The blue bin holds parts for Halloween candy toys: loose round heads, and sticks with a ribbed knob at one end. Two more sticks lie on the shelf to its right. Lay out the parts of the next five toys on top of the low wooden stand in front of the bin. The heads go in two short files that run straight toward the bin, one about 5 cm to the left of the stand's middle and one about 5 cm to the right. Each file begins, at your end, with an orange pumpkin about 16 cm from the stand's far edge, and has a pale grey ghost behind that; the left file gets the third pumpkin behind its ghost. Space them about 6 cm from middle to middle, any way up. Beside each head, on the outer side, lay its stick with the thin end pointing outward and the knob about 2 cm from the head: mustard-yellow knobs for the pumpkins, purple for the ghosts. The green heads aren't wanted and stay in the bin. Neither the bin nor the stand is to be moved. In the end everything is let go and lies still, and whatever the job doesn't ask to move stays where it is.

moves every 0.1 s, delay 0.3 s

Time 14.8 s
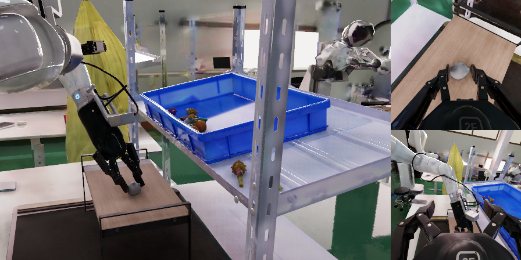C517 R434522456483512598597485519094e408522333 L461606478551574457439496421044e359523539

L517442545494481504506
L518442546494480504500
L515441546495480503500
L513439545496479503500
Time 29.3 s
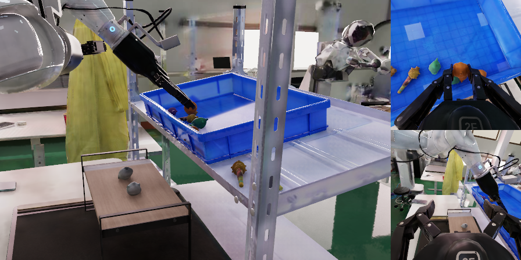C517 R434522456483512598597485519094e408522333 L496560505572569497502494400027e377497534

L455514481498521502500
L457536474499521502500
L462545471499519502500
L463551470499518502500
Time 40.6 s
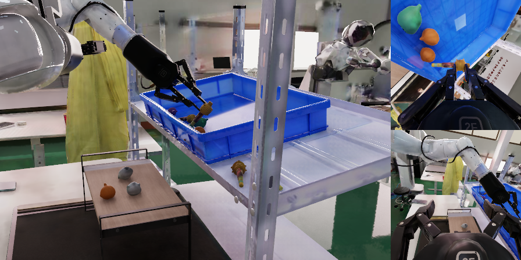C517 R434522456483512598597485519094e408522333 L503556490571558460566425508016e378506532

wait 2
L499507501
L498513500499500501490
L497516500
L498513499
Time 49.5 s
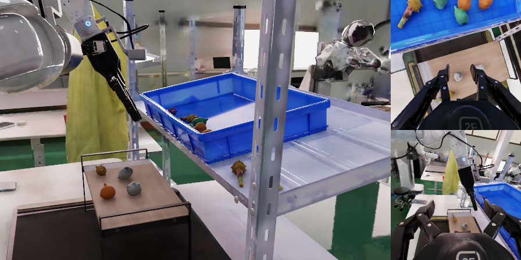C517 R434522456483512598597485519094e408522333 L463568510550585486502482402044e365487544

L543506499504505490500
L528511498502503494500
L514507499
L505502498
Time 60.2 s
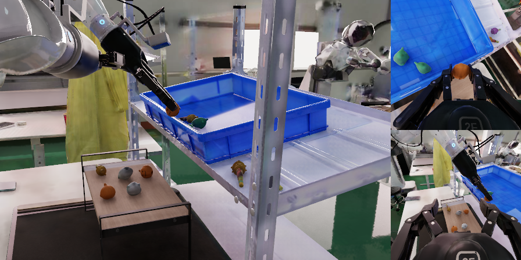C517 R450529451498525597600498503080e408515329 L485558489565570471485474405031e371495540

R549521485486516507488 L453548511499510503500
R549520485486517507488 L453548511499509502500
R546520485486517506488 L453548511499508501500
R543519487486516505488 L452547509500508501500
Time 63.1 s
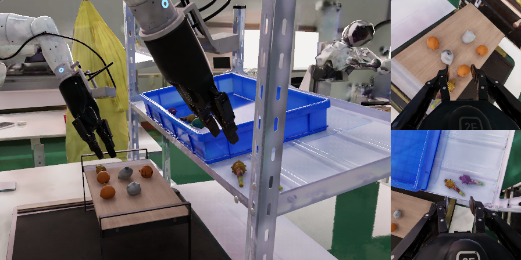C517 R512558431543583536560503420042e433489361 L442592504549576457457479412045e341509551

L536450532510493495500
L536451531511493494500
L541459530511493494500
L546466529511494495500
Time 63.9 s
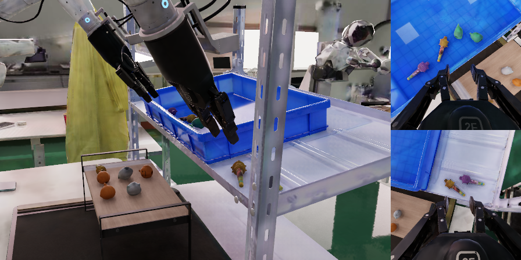C517 R512558430543583536560503420042e433489361 L472559532564576491476508403045e357492549

L510505503
L503503500
hold
hold
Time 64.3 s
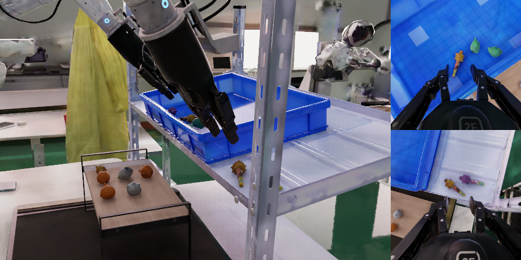C517 R512558430543583536560503420042e433489361 L484559538566575498480515403045e366491544

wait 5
R502504504498497499500 L504504499
R503508508496493498500 L507508499
R504513515494488497500 L511515498500501501500
R505517518492485496500 L513520499
R506521521491484496500 L516523497499501502500
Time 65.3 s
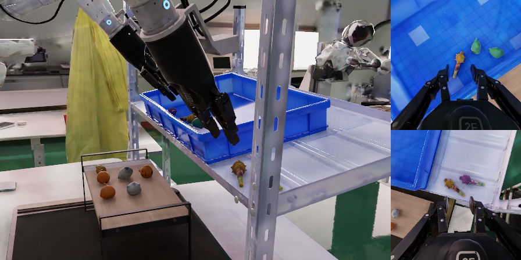C517 R513559431543583535563500422042e433489363 L486560538566575498480515403045e368491542

R508523521490483496500 L518524496
R509526520491484496500 L517520495
R510527520493486497500 L514518495500500500500
R509524515495491498500 L511513497
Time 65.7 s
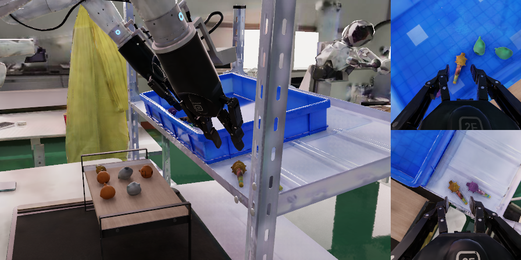C517 R516566438540585534579487440042e435490372 L491569539565576498478516404045e374494538

R506520511498496499500 L509510497500501499500
R504514508 L507507497
R502510504500499500500 L505507498
R501504504500499500460 L503503498500500499460
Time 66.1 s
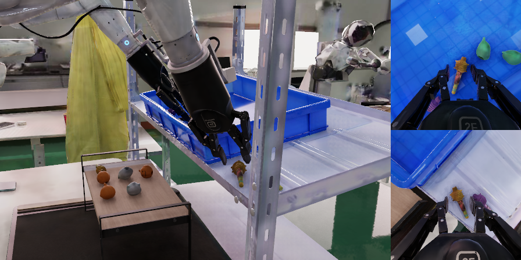C517 R520576444538586532587478456042e436491385 L496575538564576498477516404045e379496532

R500501503500500501460 L502500498500500499460
R500499503501500500470 L500500500500500500467
R500499504501500500476e500500497 L499500502500499500473
R499500502501500500476 L499500501500500500473
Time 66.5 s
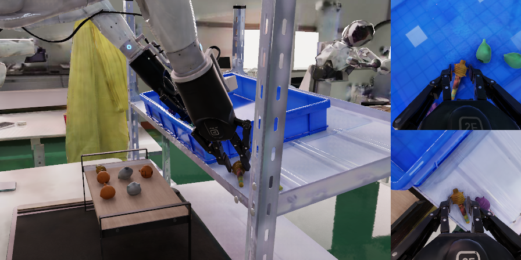C517 R521580445538587532588477458028e435491388 L498577537565576497477516404031e380498531

R500499501501501500476 L499500501500500500473
R500486501 L499486501
R499474500 L499473500500500499490
R491457497 L491456496
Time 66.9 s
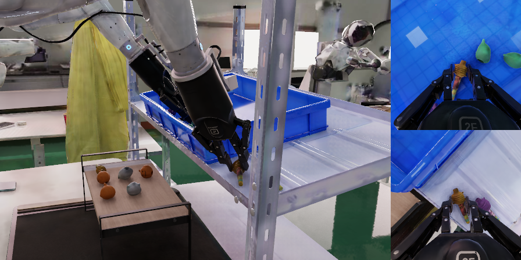C517 R521579446538587532588477457025e435490389 L498577537566575497477517404028e380497532

R480451494 L480449494
R486470492 L486466498
R496492495 L496486502
R498503497
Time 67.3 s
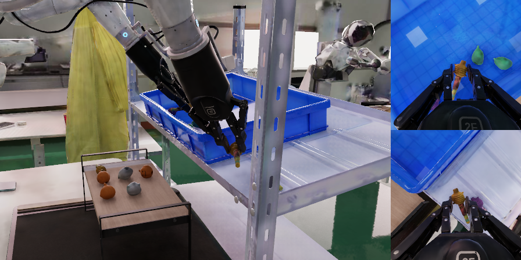C517 R518567445538586533587478457025e436486386 L495566535566575497478515404028e377493534

R499502499
R499502499
R499502499
hold
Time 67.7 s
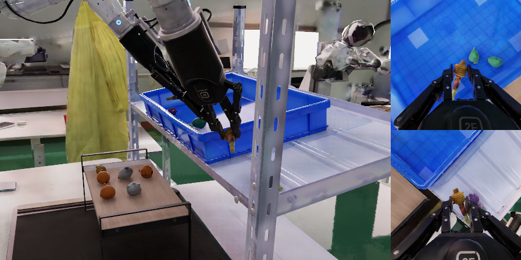C517 R516562444538586533588477457025e436483382 L493560535566575497477517404028e374490537

hold
hold
hold
R488502502500498501504 L492495496501502500504
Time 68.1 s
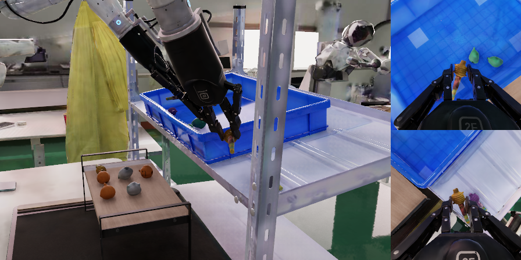C517 R516562444538587532588477457025e436483381 L493560535566575497477517404028e374490538

R476505503499496502500 L483491491501505501500
R458511506498492504500 L468489486502509502500
R448515508498491504500 L458490481502511502500
R443520511497490505500 L453500479502512501500
R443524513497489505500e499506490 L451510480501513501500
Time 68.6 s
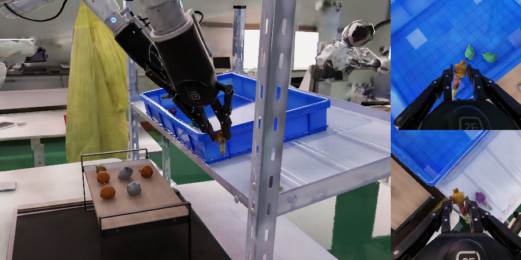C517 R509563445535587534590479461025e436484378 L487558532565576495472518406029e370489540

R444528516498490505500e499506494 L458531484501515502500
R446530516498490505500 L467544488501515502500
R448533517497490505500 L479554491499514503500
R449534518497490506500 L487557494499514502500
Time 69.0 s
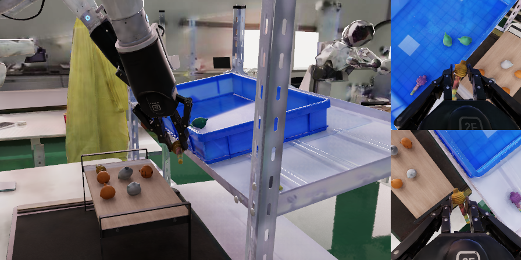C517 R486572450525591535595484474025e435488373 L470560523562577485454520413029e359491548

R450537518497489506500 L495560497499512502500
R453539517498489506500 L497562496499512503500
R460542515499490504500 L500555496498510503500
R467542512499492503500e497520509 L501548495498508502500
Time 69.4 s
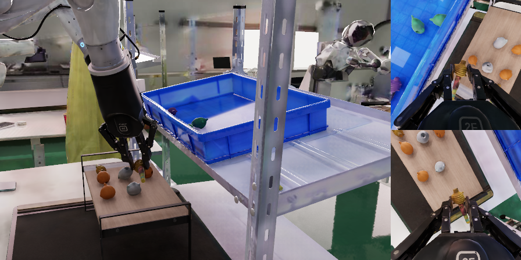C517 R466585457513593534599491487025e435494375 L462580520555579473435521427029e355501548

R482535506499495501500e498515505 L502535495498504502500
R493526503500497500500 L501526496498502502500
R500516500 L502514496
R501511500 L501509496e504506495
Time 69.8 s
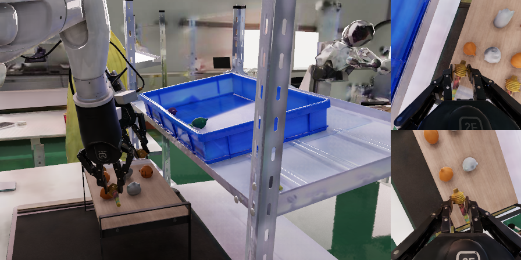C517 R451601462503594533600497500025e435502379 L461601521549581466424519437029e364509542

R503505501500500499514 L502504496500500499514
R502503500500500500512 L501503498500500500512
R501501500500500500509 L500501500500501500509
hold
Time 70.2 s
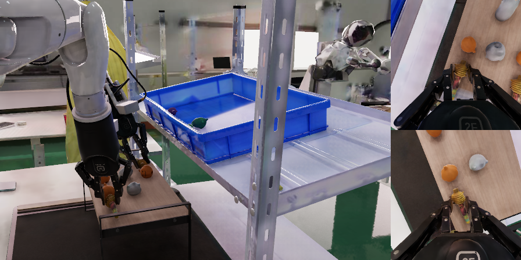C517 R450608462503594533600497502026e434506379 L461607520547581464423518438030e368512538

L502498498
L502498498
L502499499
hold
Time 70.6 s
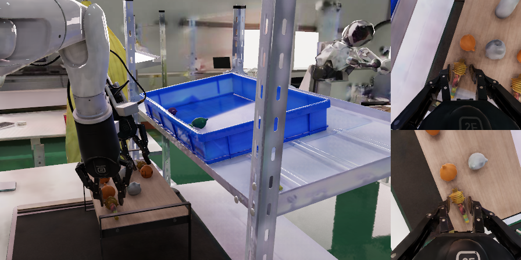C517 R450608462503594533600497501036e434506379 L461608520547581464423518439039e369512538

hold
hold
hold
hold
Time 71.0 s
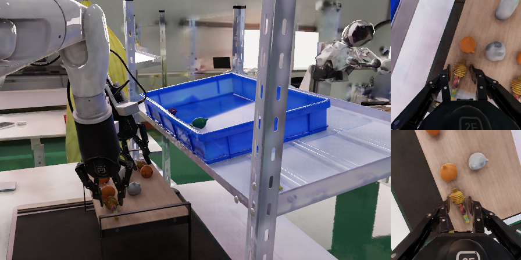C517 R450608462503594533600497501036e434506379 L461608520547581464423518439039e368512538

R500487497500502501500 L495489503499497500500
R500475494500504503500 L490477506498494501500
R515463489502512503506 L485467516498488501500
R528459484503519503506 L484461522497482502500
R541459478505522501500 L487459524497480501500
R546462478506523500500 L490460526496479501500
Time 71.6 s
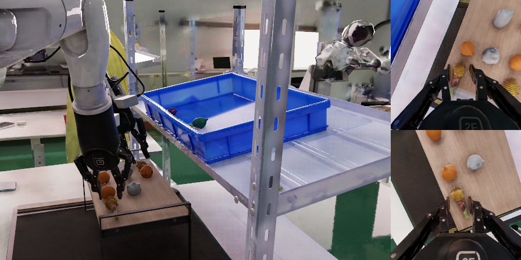C517 R451602461502594533600499496036e434503377 L460601520549580465428514432039e362510542

R550465474506522498500 L493461526496478501500
R549465475507521497500 L495461527496478501500
R551466472507522497500 L498460527496479501500
R550465473507523497500 L500461528496478501500
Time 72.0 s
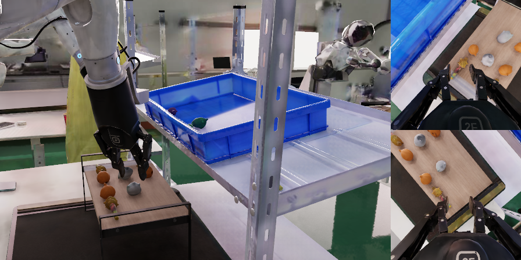C517 R469584452514591539592502462041e434495367 L455583530556579477457504410039e348503551

R551466473506523497500 L506463529496478501500
R553468472506523497500 L509465529496478501500
R555471474506523499500 L517470530496478502500
R556473476506523499500 L522475530496479502500
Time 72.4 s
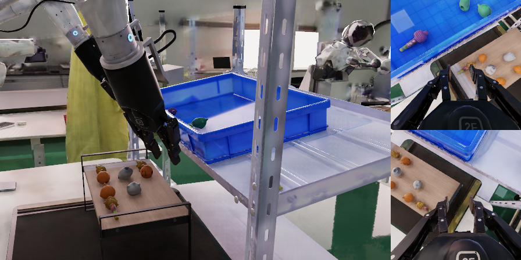C517 R487573443528587540578504437041e432491359 L455570539560579488484497401039e344496553

R552477482506522499500 L526483527495480501500
R548482487506519499500 L527489525495481501500
R535488492504514500500 L520496518497487502500
R524492495503509500500 L514497510498492501500
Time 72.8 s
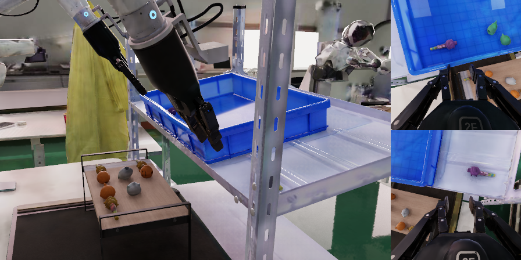C517 R509562433542583536553509416041e432487359 L462559552560580502517489402039e352489551

R511496499501504500500 L506499505499496501500
R504498498 L502501503
hold
R501500498 L499501501
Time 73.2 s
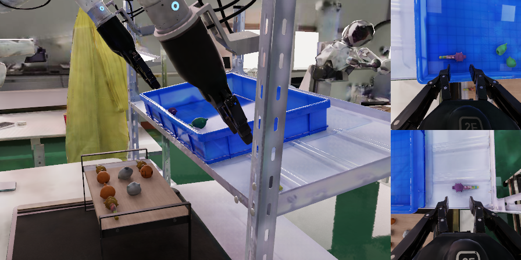C517 R521557430548581533538514409041e434485364 L470557558558581508534485407039e361486546

R501500498 L498501501
R500500498 L499501501
hold
hold
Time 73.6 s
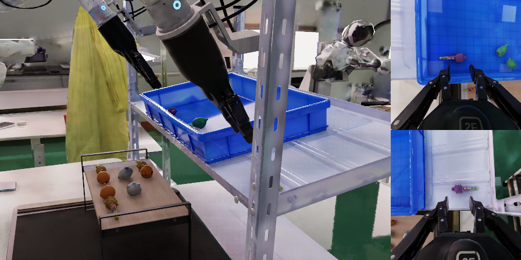C517 R522557430548581532537514408041e434484365 L470556558557582508534485407039e362485546

hold
hold
R505510503 L506510499
R509520507 L512520499500502501500
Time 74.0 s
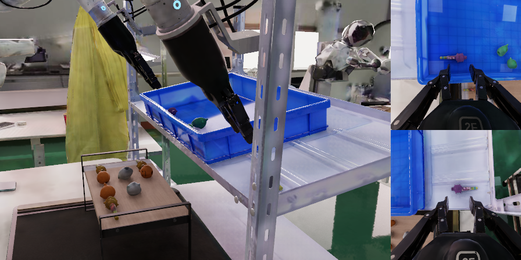C517 R522557430548581532537514408041e434485365 L470557558557582508534485407039e363485546

R514534511501501500500 L519534497500503502500
R518540513 L524540496
R515534511 L520535495
R511523510 L514526496499500499500
R508513508 L510515498
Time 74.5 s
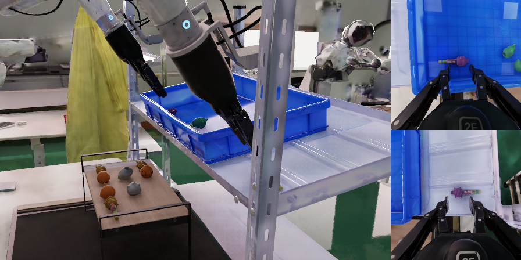C517 R526566433549581532537514408041e435488369 L476565559557582508532487406039e367488543

R504509506 L505511498
R502504504501500500460 L503505498499499499461
R500502503501500500460 L502501498499500499461
R499501502501500500470 L500501499500500500473
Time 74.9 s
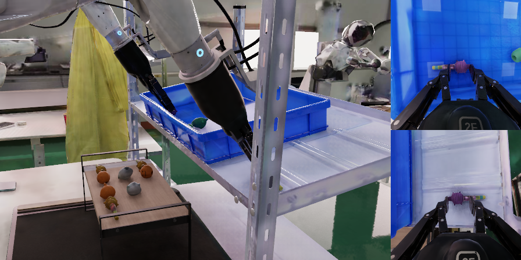C517 R531575435549581532537514408041e436493376 L481574559557582507532486406040e372493539

R499501502501500500487 L499502501500499501486
R500501502501500500487 L499502501500500501486
R500501502500500500487 L499502500500500500486
R499487501 L498488500
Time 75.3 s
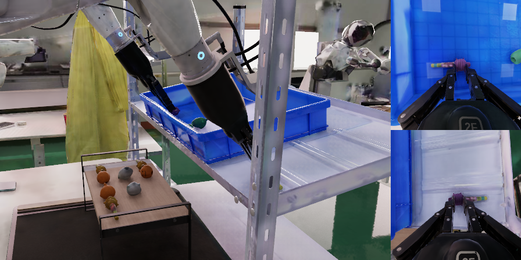C517 R531575436549581532537514408014e436493376 L482575558558581507532485407016e372494539

R499473500 L497474499
R491457496 L489456496
R481451492 L480448491
R487469492 L484467497
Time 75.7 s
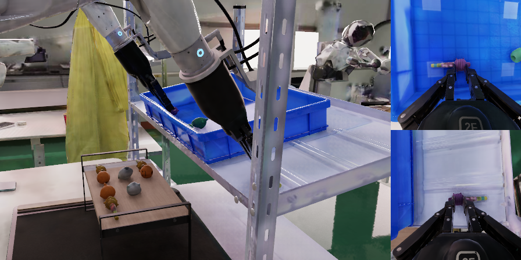C517 R531572436549581532537514408014e435492376 L480573558557582507532486407016e371492540

R497490495 L495486502
R498502498 L499498502
R499502499 L501499501
R499502499
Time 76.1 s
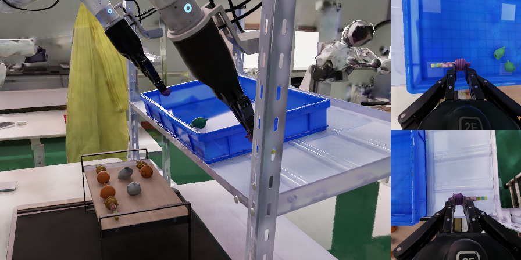C517 R526557435550580533537515408014e435484371 L475559555557582507532485406016e367486543

hold
hold
hold
R489504504500500502504 L492495494500500501504
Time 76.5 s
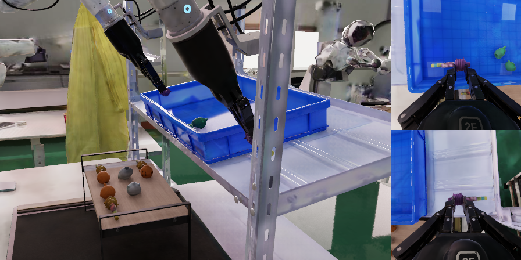C517 R526558434549581533537515408014e435484370 L475559556557582507532486407016e366486543

R477508509 L483491488499500502500
R461514516499499505500 L471490479499501504500
R452518518498498507500 L462491472498501506500
R447520523498498507500 L462507466498502507500
R445523527499498507500 L466522466498502508500
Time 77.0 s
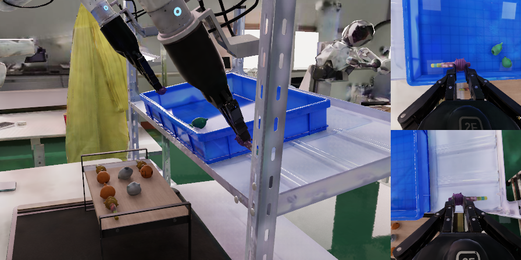C517 R519560437547582533536516408014e435485369 L470557552556583507533485407016e364484544

R447526529499498507500 L471539465497502509500
R450526529498498508500 L478546466497502508500e502509500
R451528531499497508500 L483550466496503508500e506511498
R451530533500497508500 L486549466496503508500
